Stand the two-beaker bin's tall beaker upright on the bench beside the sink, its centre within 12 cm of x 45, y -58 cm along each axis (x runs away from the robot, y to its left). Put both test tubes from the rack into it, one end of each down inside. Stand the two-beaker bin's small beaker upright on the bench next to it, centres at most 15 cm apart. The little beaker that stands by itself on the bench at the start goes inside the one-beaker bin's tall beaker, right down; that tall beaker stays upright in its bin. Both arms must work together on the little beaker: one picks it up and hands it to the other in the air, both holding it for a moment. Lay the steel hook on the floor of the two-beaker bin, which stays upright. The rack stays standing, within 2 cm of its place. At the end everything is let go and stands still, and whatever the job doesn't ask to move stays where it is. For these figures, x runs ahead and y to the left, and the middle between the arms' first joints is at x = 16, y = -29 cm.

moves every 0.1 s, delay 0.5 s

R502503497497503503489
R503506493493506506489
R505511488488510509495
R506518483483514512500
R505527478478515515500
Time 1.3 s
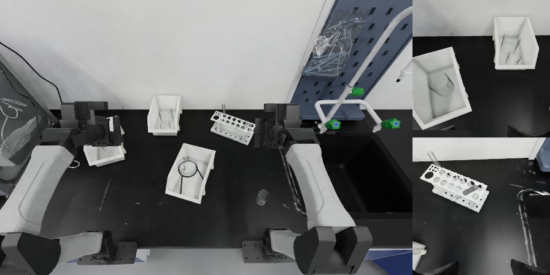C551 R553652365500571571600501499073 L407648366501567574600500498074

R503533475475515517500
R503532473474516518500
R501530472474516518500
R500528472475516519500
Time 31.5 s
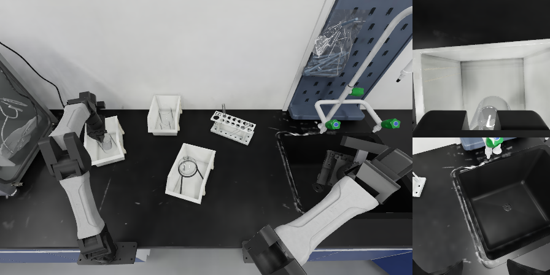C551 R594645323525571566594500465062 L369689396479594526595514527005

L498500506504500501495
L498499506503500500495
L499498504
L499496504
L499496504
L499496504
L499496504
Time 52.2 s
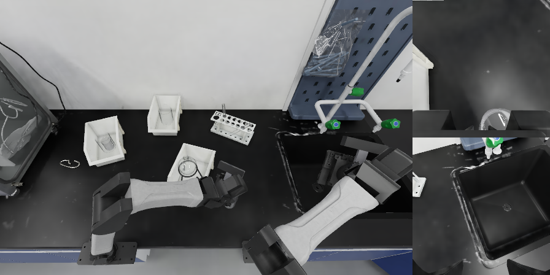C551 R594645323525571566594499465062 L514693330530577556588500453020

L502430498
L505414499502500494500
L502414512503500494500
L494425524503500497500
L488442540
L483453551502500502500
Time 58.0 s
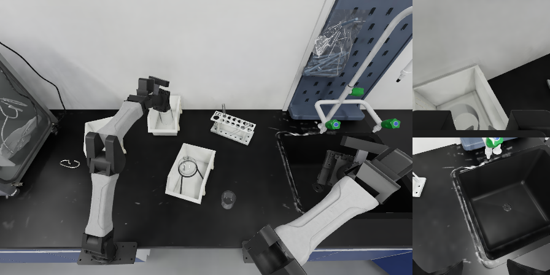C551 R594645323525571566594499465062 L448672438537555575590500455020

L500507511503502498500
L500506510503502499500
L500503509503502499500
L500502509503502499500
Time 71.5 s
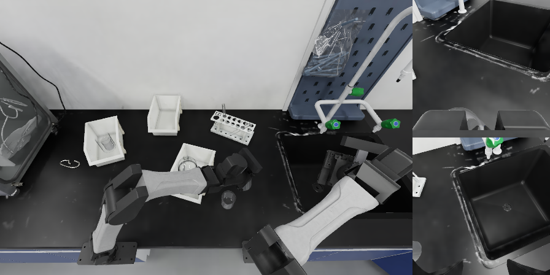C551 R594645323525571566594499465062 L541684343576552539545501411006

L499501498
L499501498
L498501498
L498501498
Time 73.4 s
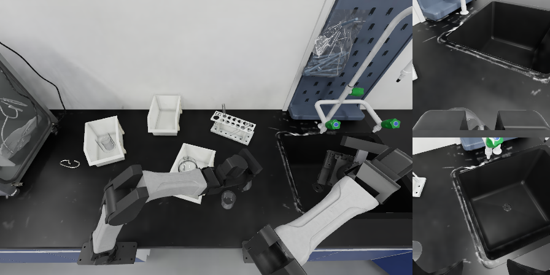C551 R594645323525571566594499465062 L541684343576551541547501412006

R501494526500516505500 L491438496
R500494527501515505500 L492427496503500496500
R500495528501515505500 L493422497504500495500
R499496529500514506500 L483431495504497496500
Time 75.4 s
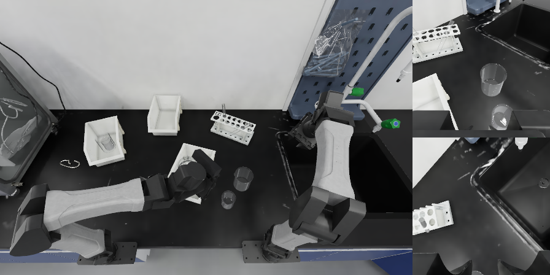C551 R578649367513585552571529435036 L498664329561554558569500428021

R488504522495511509500 L451500508502487501500
R488505521495510509500 L450501511502487501500
R488505521495510509500 L450501512502487501500
R488506521494510509500 L450502512502487501500
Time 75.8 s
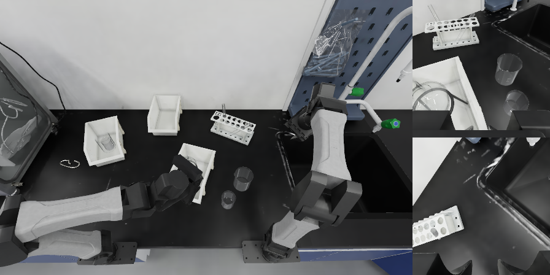C551 R575650375510586549563533430036 L485666327555553564576499435021

R486506521494510509500 L451502511502488501500
R486507521494510509500 L451503511502488502500
R485508519494509509500 L452504511501489502500
R485509519494509510500 L452504511501490502500
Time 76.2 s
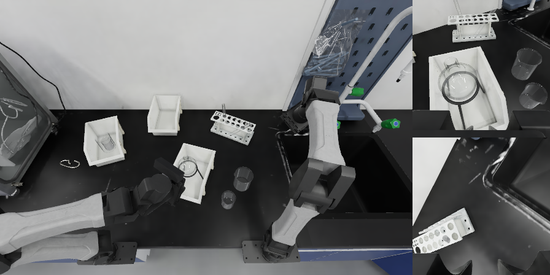C551 R572651384507588547554536424036 L470668328547553571583499445021

R484510519494509510500 L453505509501491503500
R482510519494509510500 L455505507501494503500
R480512518494508510500 L457505505500495503500
R478514517495507510500 L457506505500496503500
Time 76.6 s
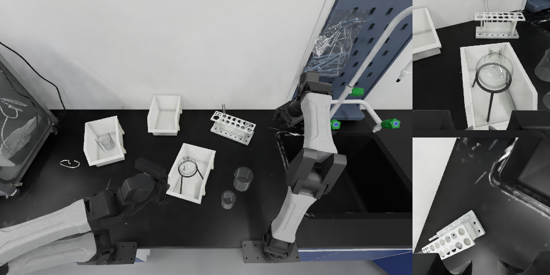C551 R569652393504589545545538419036 L456670332537552577590499457021

R479515515495506510500 L460506505500497503500
R479519513495506509500 L461507504500497504500
R479520513496505508500 L462507504500498504500
R478522512496504507500 L463506504500499503500
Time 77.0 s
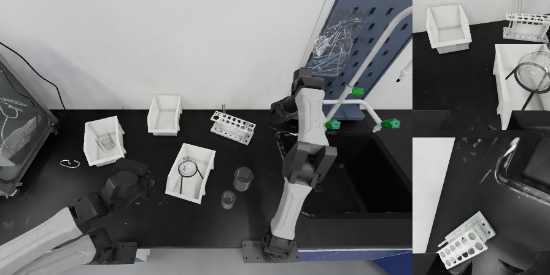C551 R566654401502590543537539415036 L439673336524551583596498473021

R479523511497503505500 L463505505500499503500
R481526511498502504500 L465503506501500502500
R483528510499502503500 L468501508502500502500
R489519509 L468499511504500502500
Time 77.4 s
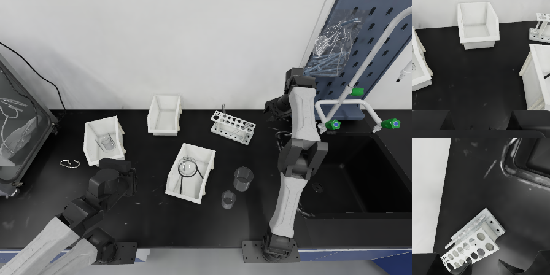C551 R561658405499592540530539413036 L424676339513551585599499486021

R494507509502502502500 L467496514506501503500
R497496510504501501500 L465495517507500503500
R498495508504501501500 L464494518507500504500
R498495507503501501500 L463492520508500504500
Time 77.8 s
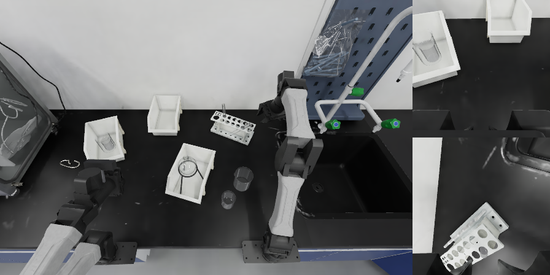C551 R556665407496593536527536411036 L408681340501555584600499499021

R498495507503501501500 L461491521509499505500
R498496506503501501500 L459491521509498506500
R498496506503501501500 L457491521509498507500
R498496506503501501500 L455489521509497507500
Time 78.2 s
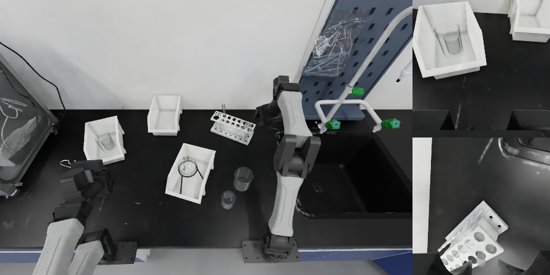C551 R554668407496594535527535410036 L396685341494556582600498509021

R498496506503501501500 L453488522509496508500
R498496505 L451486524510496509500
R498496504 L448482527510496510500
R498497503 L445479530511495511500
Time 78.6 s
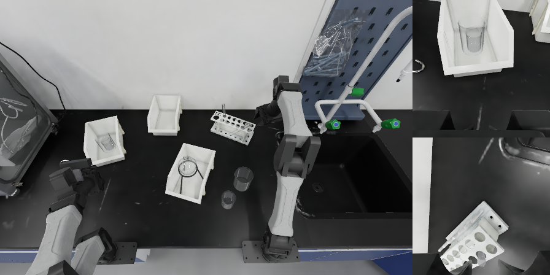C551 R554668407496593536527535410036 L383689344488558581598496518021

R498497503 L442476534511495512500
R498497502 L441476535512495512500
R498497502 L445479537511495512500
R498497502 L451481537510496511500
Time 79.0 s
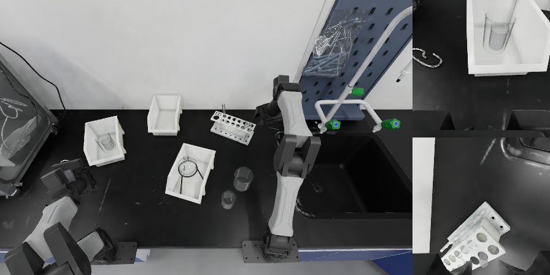C551 R555667408496593537526537411036 L372696345482560578596494527021

R498497502 L456481535509497511500
R498497502 L459480531509496511500
R498497502 L463479527509497510500
R498497502 L468480525508497510500
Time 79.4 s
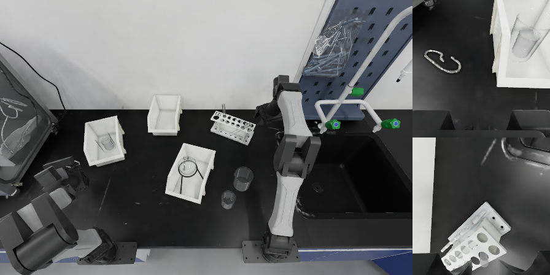C551 R555667408496593537526537411036 L360699351476559577594494534021

R498497502 L471481524507498509500
R498498501 L474481522506498509500
R498498501 L475481522506498508500
R498498500 L477481522506499508500
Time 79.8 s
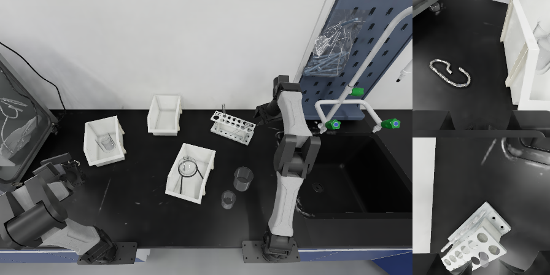C551 R555667408496593537526537411036 L354701357474556578593495535021

R498498500 L479482522506499508500
R498498500 L480483521506500508500
R498498500 L481482519506500508500
R498498500 L481480517505500508500
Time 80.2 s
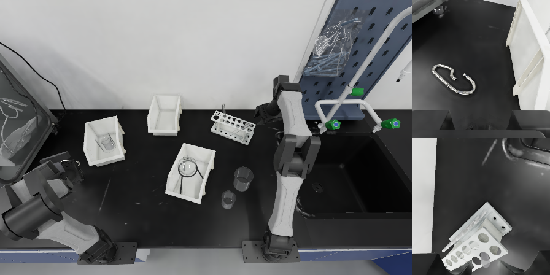C551 R555667409496593538526537411036 L350703360472555578593496537021

R498498500 L482478516506499508500
R498498500 L482478516505499507500
R498498500 L483479515505500507500
R499499500 L483480515505500507500
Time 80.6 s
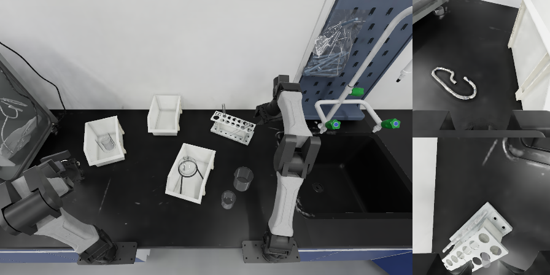C551 R555667409496593538525538411036 L350704362471555578593496537021

L484481514505500507500
L484482513505500507500
L484482513505500507500
L484482513505500507500
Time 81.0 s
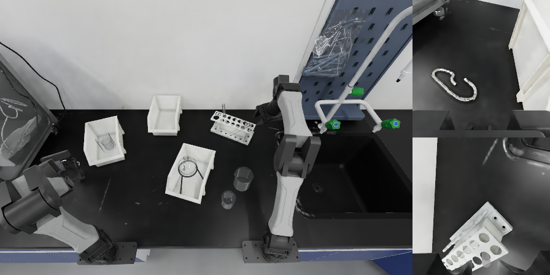C551 R554667409495592538526538411036 L349703363471554579593496537021

L485482513504500507500
L485482513504500506500
L486484511504500506500
L488486509503500505500
L489488508503500505500
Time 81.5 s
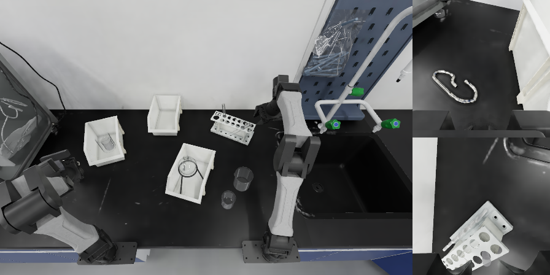C551 R554667409495592538526538411036 L349703363471554579593496537021

L489488508503500505500
L489488508503500505500
L490488508503500505500
L490489508503500505500
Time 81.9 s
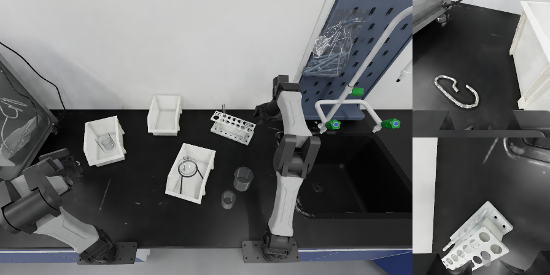C551 R554667409495592538526538411036 L348701364470553580593497537021

L490490507502500504500
L491491506502500504500
L492491506501500504500
L493492505501500503500
L493492505501500503500
L493493505501500503500
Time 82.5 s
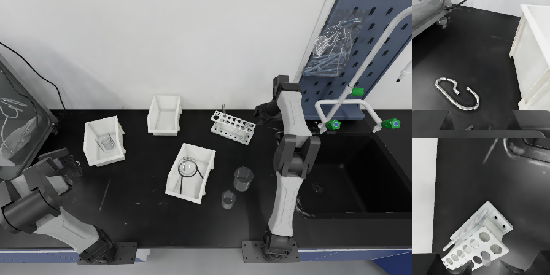C551 R554667409495592538526538411036 L347701365469551580593497537021

L493493504501500503500
L494493504501500503500
L494493504501500503500
L494493504501500503500
L494493504501500503500
L494493504501500503500
L494494504
L495495503
L497498502
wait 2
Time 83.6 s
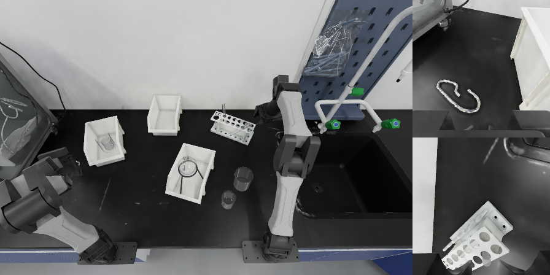C551 R554667409495592538526538411036 L346700365468551580593498538021

R495506499 L495501508
R492512499500501499500 L492504515
R492513499 L493503514
R490513501 L495504513
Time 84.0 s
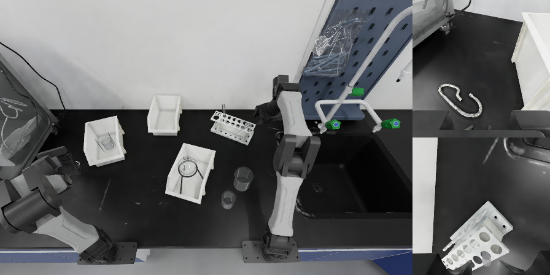C551 R554667409495592538526538411036 L345699366468550581593499538021

R491510504 L496505511
R493511504 L495506511
R495509503 L496505509
R496508503 L496504508
R497508502 L496503508
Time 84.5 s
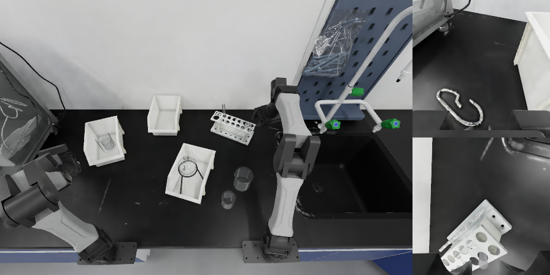C551 R552670409494593537526537411036 L343700370468550580593499537021

R497508501 L497505508
R496510501 L498506507
R497509500 L499505505
R499506500 L500504503
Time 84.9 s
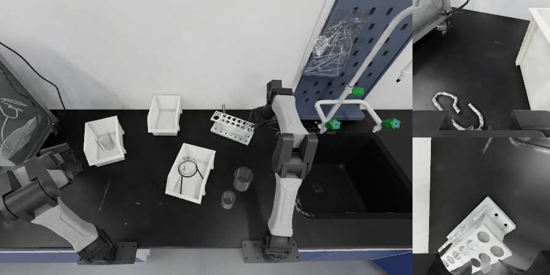C551 R549673410494592538526538411036 L342703372468550580593500537021

R501505499499502498500 L501503501
R502505498499502498500 L501502501
R502505498499502498500 L501502501
R502505498499502498500 L501502501
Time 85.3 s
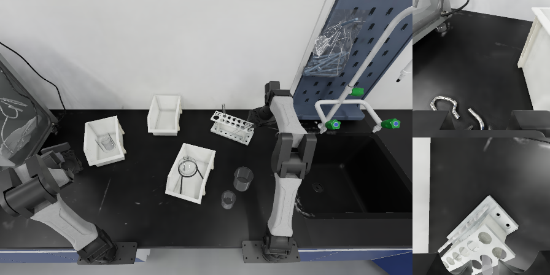C551 R547674410493592539526539412036 L341704375468549581593501537021

R502503498499502498500 L501502501
R502503498499502498500 L501502500
R502503497499502498500 L501502500
R502503497499502498500 L501502500
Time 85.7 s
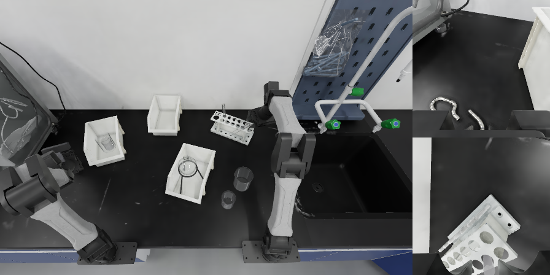C551 R547675411493592539526539412036 L341704375467549581593501537021

R502503497499502498500 L501502500
R502503498499502498500 L501502500
R502502498499502498500 L501502500
R502502498 L502502500
R501502498 L502502499
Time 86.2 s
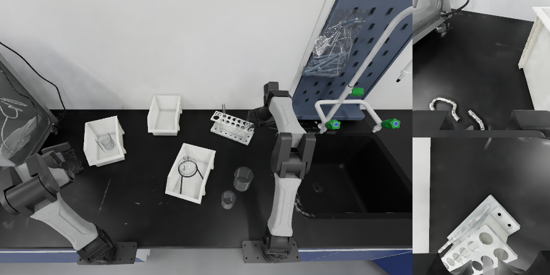C551 R547675411493592539525539412036 L341704375467549581593501537021

R501502498 L502502499
R501502498 L502502499
R501502498 L502502499
R501501498 L502502499
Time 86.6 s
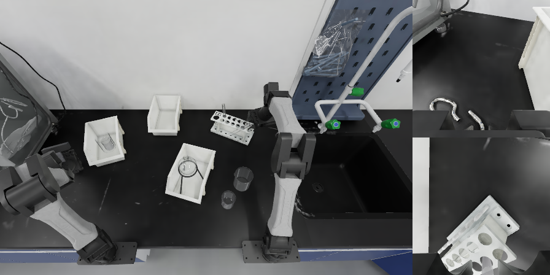C551 R547675411494592539525539411036 L341704375467549581593501537021

L502502499
L501502499
L501502499
L501502499
L501502499
L501502499
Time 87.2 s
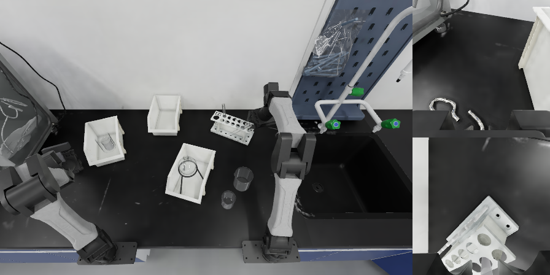C551 R548676410495592539524539411036 L341704375467549581593500537021

L501501499
R501502499 L501501499
R500502499 L501501499
L501502499
